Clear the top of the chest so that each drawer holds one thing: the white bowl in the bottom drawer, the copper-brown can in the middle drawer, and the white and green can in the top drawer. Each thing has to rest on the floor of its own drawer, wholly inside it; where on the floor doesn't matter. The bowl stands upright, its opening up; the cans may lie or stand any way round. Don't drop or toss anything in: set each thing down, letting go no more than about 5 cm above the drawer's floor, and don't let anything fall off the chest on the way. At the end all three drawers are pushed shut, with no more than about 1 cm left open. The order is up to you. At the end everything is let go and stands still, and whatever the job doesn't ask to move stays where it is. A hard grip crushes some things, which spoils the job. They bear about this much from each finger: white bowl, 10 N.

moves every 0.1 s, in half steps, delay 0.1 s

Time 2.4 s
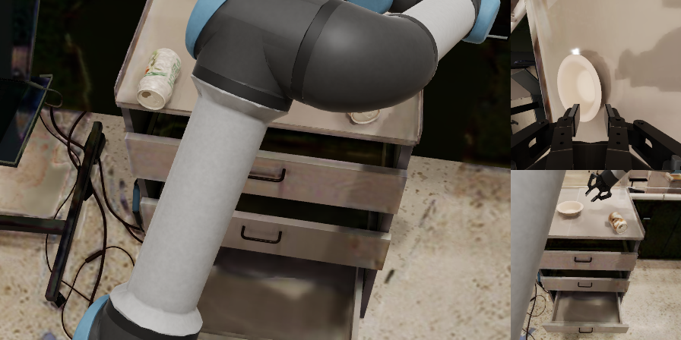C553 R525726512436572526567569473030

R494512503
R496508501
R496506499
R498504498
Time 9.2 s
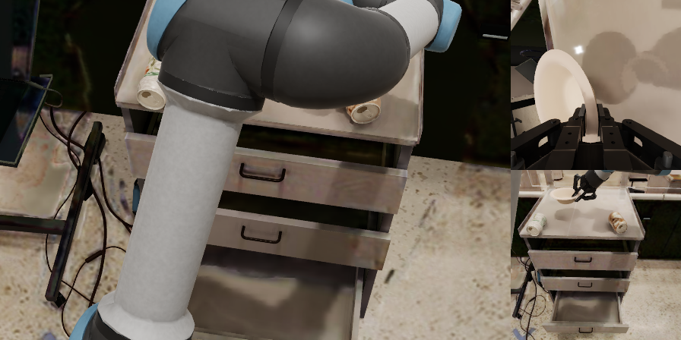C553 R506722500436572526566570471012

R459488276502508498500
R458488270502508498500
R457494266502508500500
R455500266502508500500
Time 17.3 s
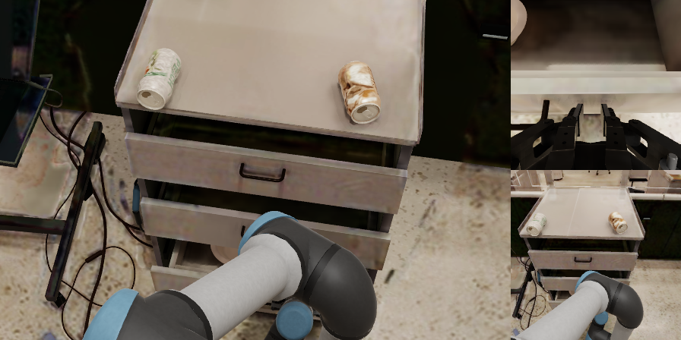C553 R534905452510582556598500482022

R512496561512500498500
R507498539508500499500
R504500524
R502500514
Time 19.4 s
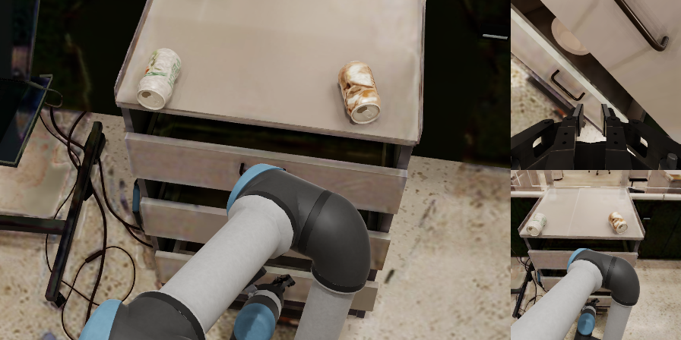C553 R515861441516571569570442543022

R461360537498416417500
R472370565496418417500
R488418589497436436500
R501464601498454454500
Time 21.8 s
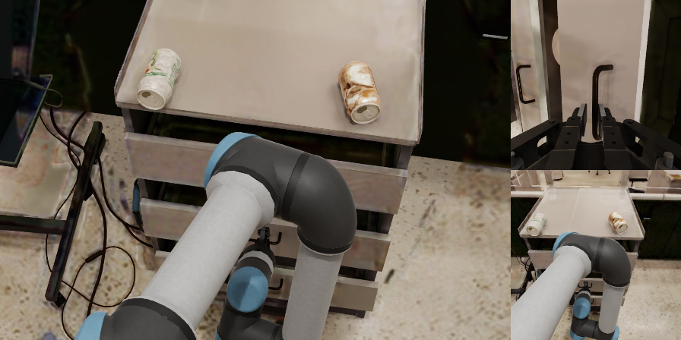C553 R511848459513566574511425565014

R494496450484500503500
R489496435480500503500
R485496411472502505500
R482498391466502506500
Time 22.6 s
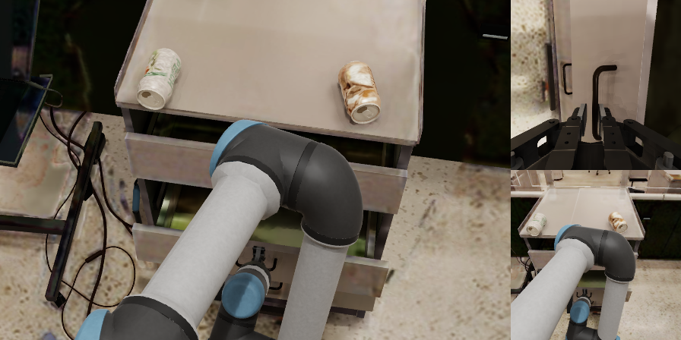C553 R507848438511581557514442580014

R476500354455500509500
R477500364459502509500
R481500386464502506500
R484498403470502505500
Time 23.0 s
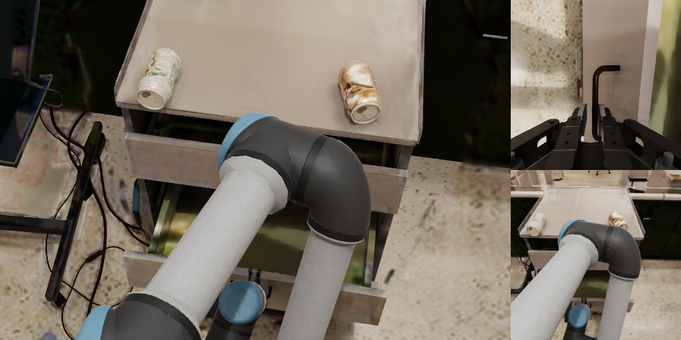C553 R504849421507590542516457589014

R489498433478500504500
R493496459486500502500
R496496478492500501500
R500496490
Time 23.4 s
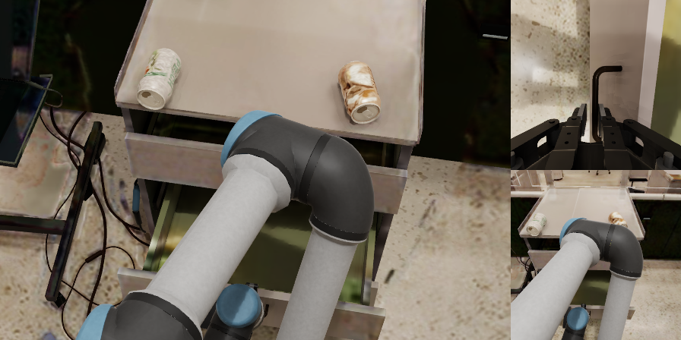C553 R502849413506594534516465592014

R501496496
R502496498
R502496500
R502496502
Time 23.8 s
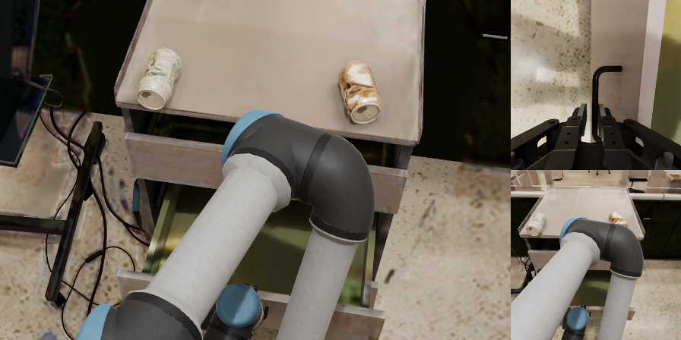C553 R502849412506594533516466593014

hold
R501472494
R497446484
R506400485498500500509
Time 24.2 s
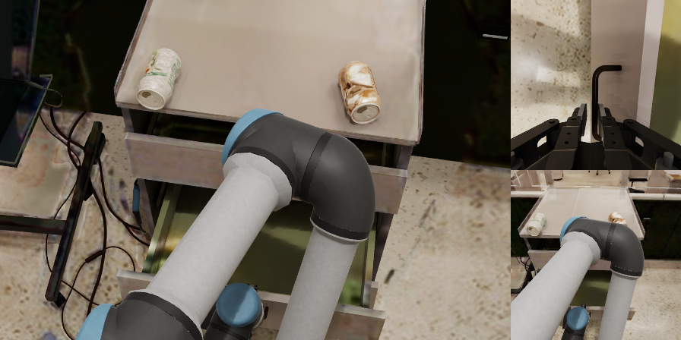C553 R502847411506594533517467593014

R514362489496500501509
R531328505492500501515
R546306519488500502515
R556294529486500502512
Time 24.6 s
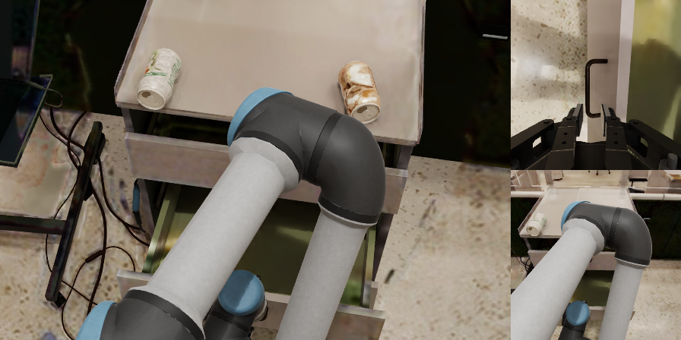C553 R505830411506595530517469594023

R561286537485500505511
R563284538485500505511
R565282538482500503511
R565280540485504505512
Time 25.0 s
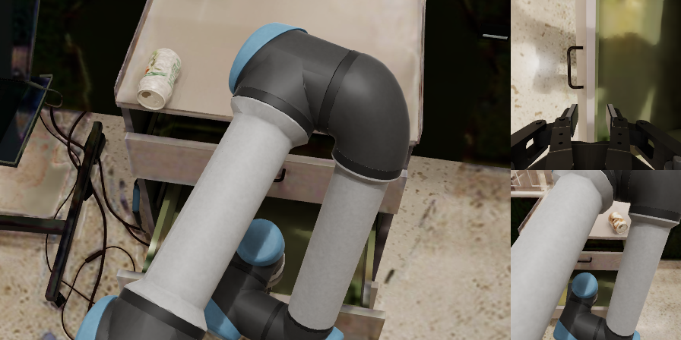C553 R513804416504597524517476595034

R565280540485508505512
R566280542487522508514
R566280544488536512513
R567282548492560515516
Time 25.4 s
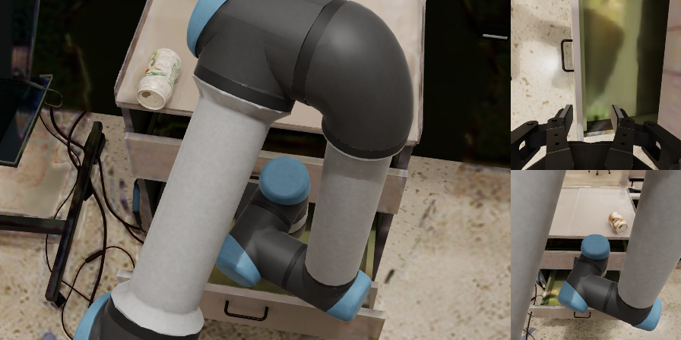C553 R522775421502599517526483595049

R567282552495578519515
R566292554500594522516
R562302555504606524515
R563312561506612523515
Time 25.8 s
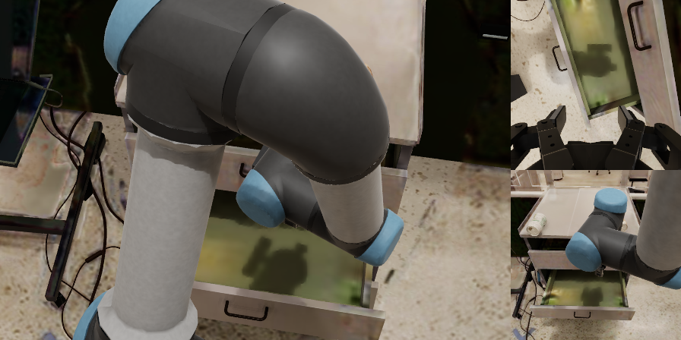C553 R528753426500599515554488583061

R564320566506616525514
R572330590506614523514
R581338612506612523514
R589366643505596519509
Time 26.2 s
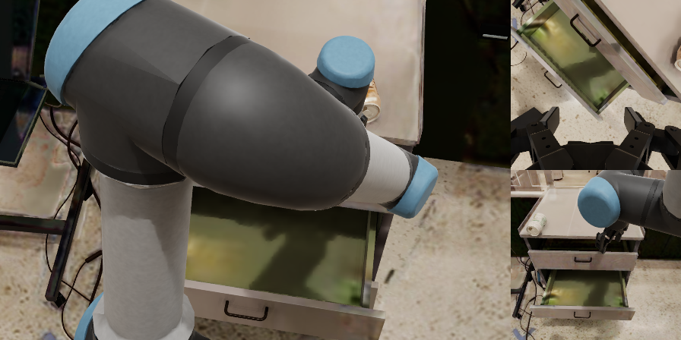C553 R536733435497599517587494548076

R595392669505580517509
R596432687504554512500
R592464698503534508500
R578486680503518504500
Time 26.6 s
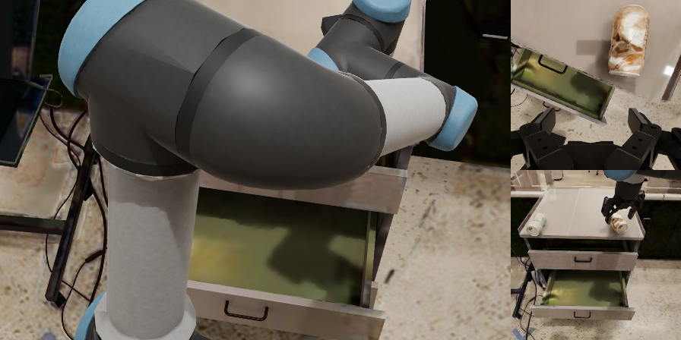C553 R548721455497598519598499519085

R567500659502508502500
R545504612
R527504575
R513504542
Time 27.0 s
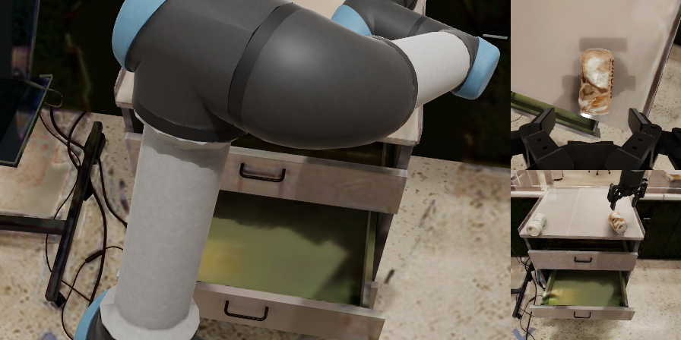C553 R556720471497598520599500515085

R506504525
R501502516
R500502510
R499502508
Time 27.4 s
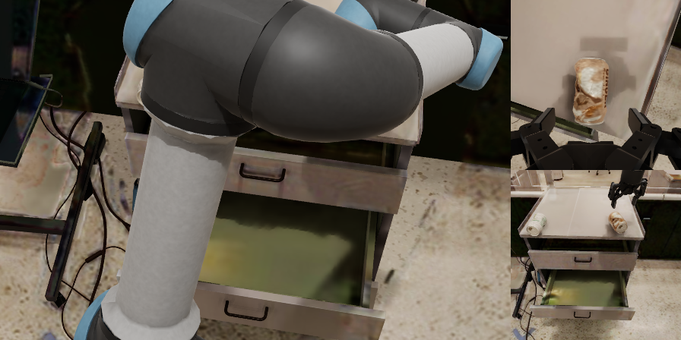C553 R556721474497598520599500515085

R499502504
hold
hold
hold
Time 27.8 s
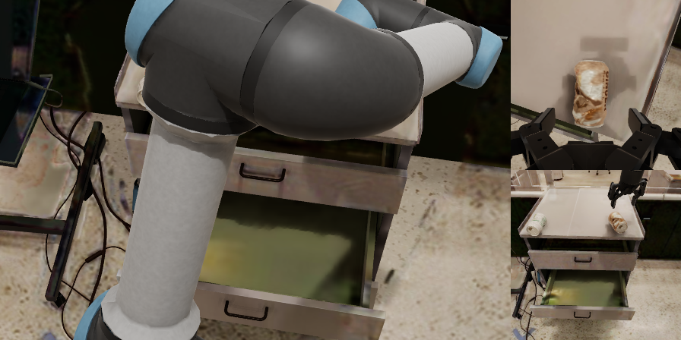C553 R556721475497598521599500515085

hold
R497518505500502500500
R493540509500506500500
R490570516500506500500
R489596520500508500500
R489608522
R491614522
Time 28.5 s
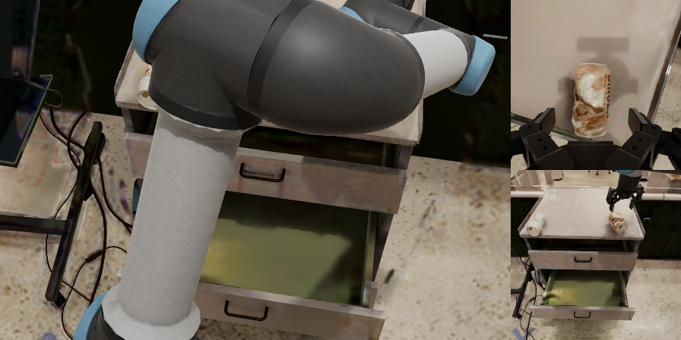C553 R555729477497598521599500513085

R495604519
R496592515
R498574511
R497560509
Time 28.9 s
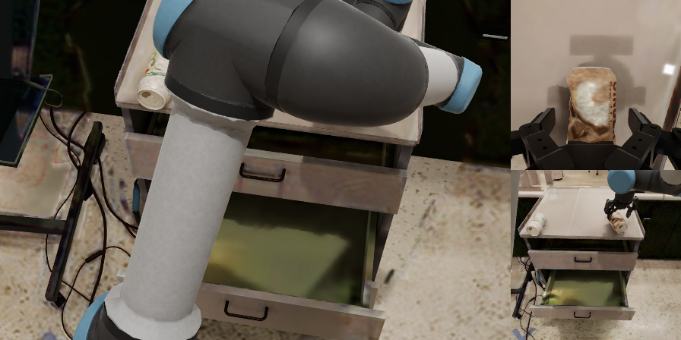C553 R555741480498598521599500512085

R499542504498500500460
R498528502498500500460
R500516500498500500460
R500508500
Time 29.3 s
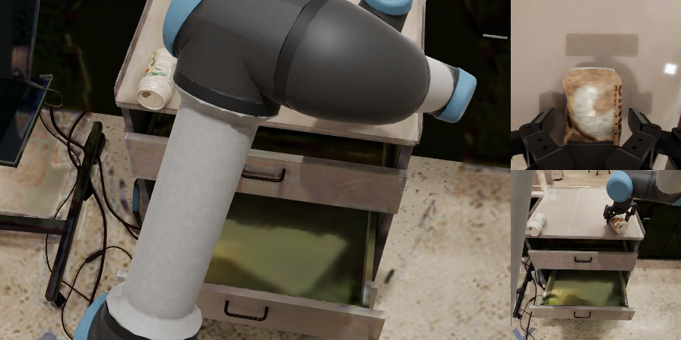C553 R554746480497598521599500512069

R500504500500500500460
R502502500500500500460
R502500500500500500460
R500500500500500500460
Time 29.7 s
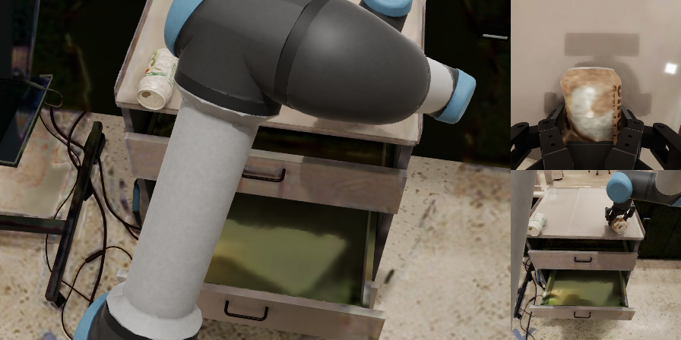C553 R554746480497598520599500512059

R500498500
R500472500
R500446500
R496398490500502500490
R493358481500504500490
R471362436500514500490
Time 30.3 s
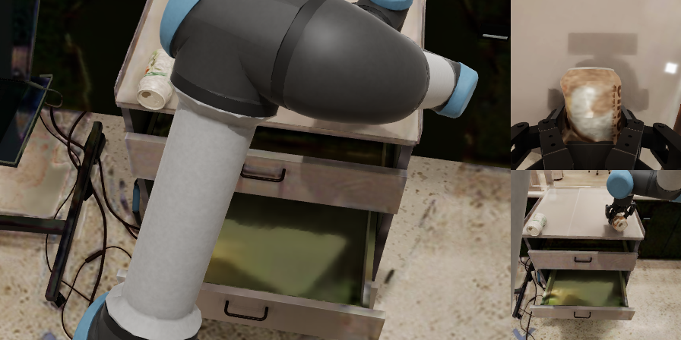C553 R554737479497598520599501511059

R450378393500524498490
R431418351500532498490
R418454321500538498490
R414504313502540500490
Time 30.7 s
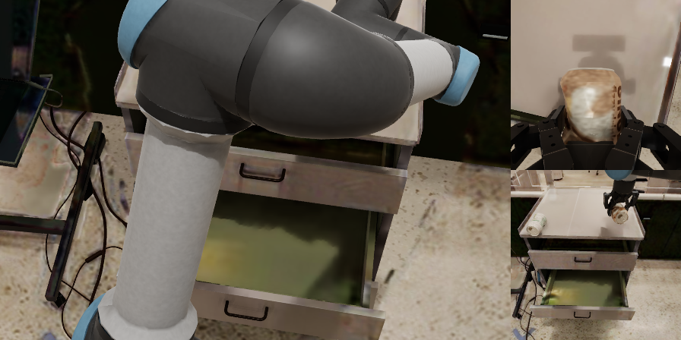C553 R548726467500598520600500501059

R414544313502540500490
R430600349502532500490
R447644385500526500490
R468680426500516500490
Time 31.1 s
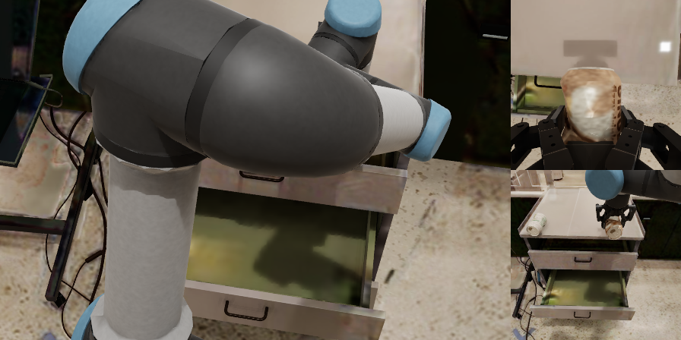C553 R538734447503598520599500486059

R481702457500510500490
R490714473
R495722483
R496726488
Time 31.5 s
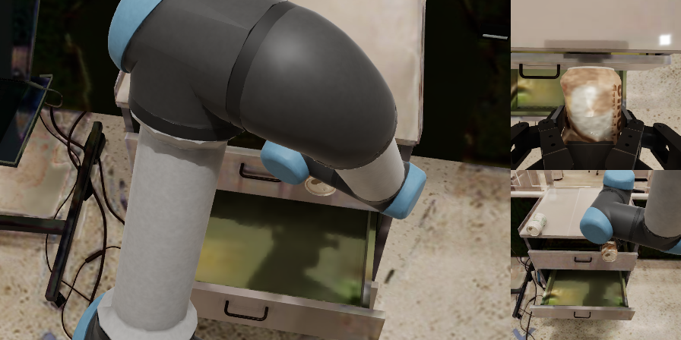C553 R536758443504598520598500483059

R498728490
R496728490
R499728492
R499726494
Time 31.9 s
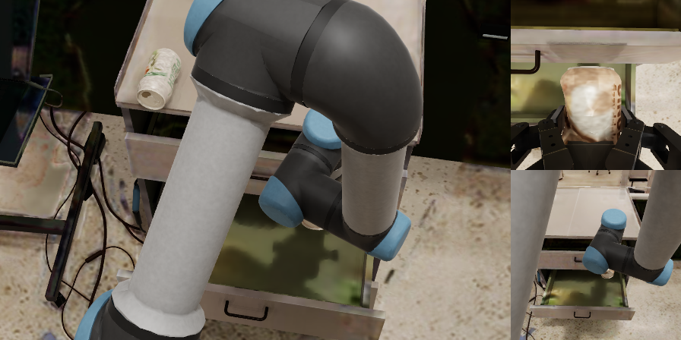C553 R536785442504598520598500482059

R499724496
R502720500
R502714502
R503708504
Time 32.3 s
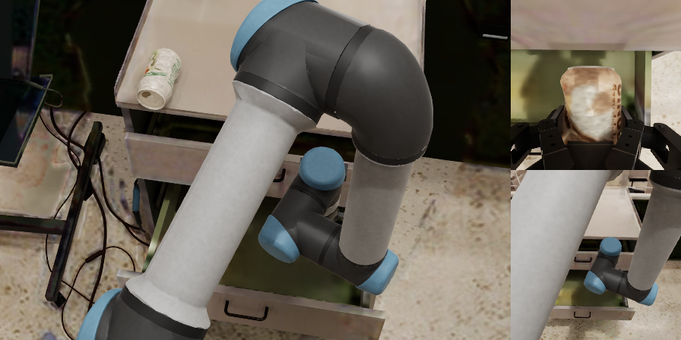C553 R536812442504598520598500482059

R501702506
R501692506
R501682506
R501652504
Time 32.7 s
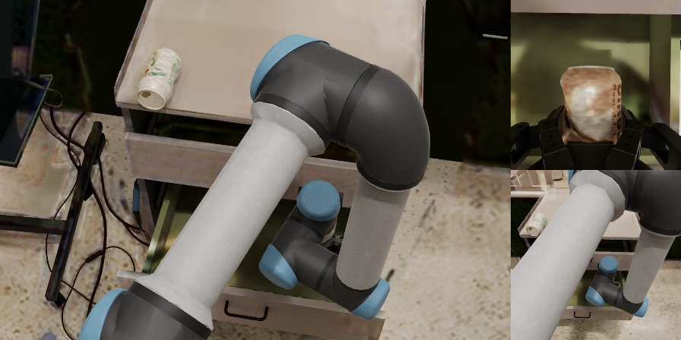C553 R537836443504598520598500482059

R498626502
R498594502
R498570500
R498546500
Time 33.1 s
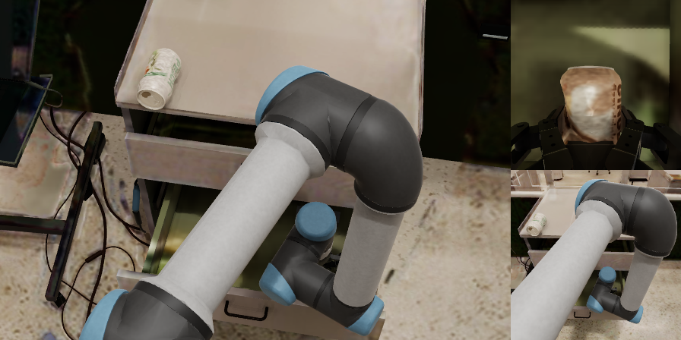C553 R537852443504598520598500482059

R500526500
R500514500500500500523
R500506500500500500523
R500504500500500500523
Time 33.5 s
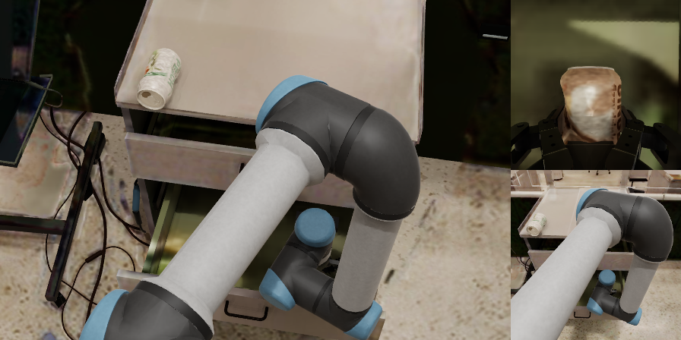C553 R537854443504598520598500482061

R500502500500500500523
R500500500500500500518
hold
hold
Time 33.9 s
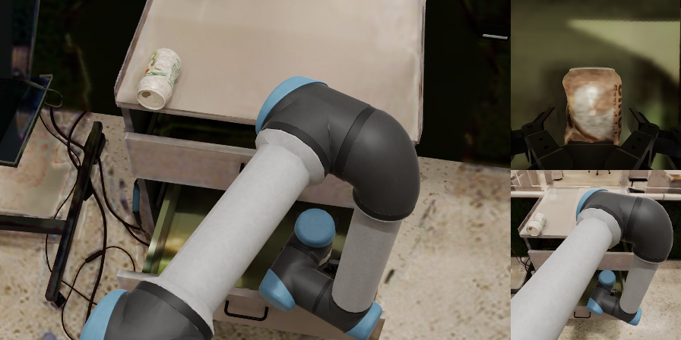C553 R537854443504598520598500482082

hold
R499472496
R497444492
R495392481
R495350470
R488350425
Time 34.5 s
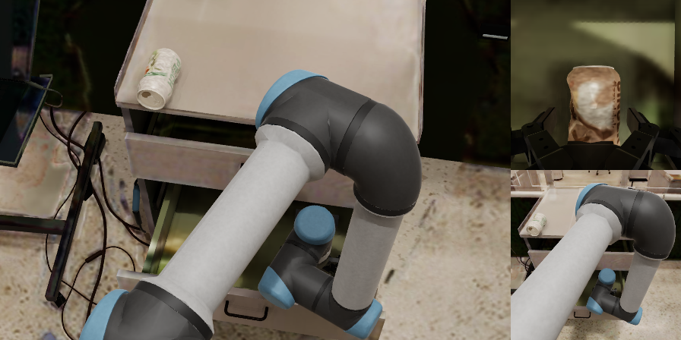C553 R536844441504598520598500482082

R480364380
R473402334
R466436305
R468490319
